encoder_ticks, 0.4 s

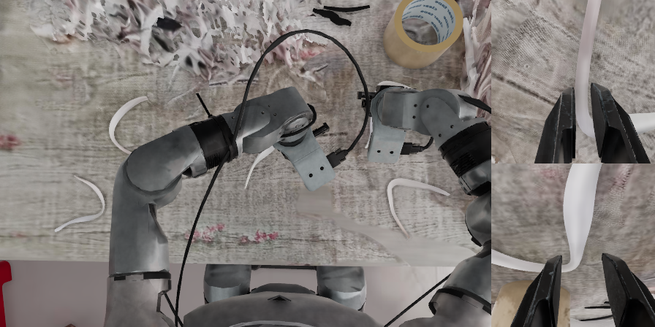R joints -65 -48 63 27 -60 -46 44, 348 -171 26, 32 -2 -95, 8 100 0, 30. L joints -86 21 -90 22 -7 2 -72, 259 -25 33, -16 -9 -98, -52 85 1, 10. Camera 155 -3 704, 13 9 -99, 1 -100 -9
1313,1504,2763,2350,1371,1521,2546,30,1070,2291,1023,2300,1971,2067,1228,10

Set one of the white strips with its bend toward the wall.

1331,1532,2779,2390,1326,1547,2505,23,1096,2275,1009,2340,1986,2047,1250,0
